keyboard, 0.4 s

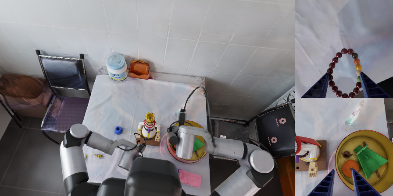R 194 961 344, 8 84 54, 99 -2 -11, 31. L -44 1195 192, 11 99 3, 84 -7 -53, 52. Camera 1264, 2 87 49, 100 -2 0

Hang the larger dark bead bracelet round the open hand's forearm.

L> i5 e46 j2 x6
